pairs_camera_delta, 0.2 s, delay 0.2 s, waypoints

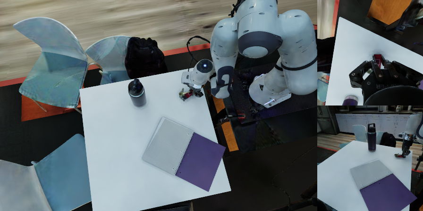R 205 -83 1292, -1 27 96, 57 80 -22, 27. Camera 1244, 0 -27 -96

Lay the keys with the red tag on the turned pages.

position x=-20 y=+44 z=-64 rotation rx=+0.0 ry=+2.1 rz=+5.3 grip=-27
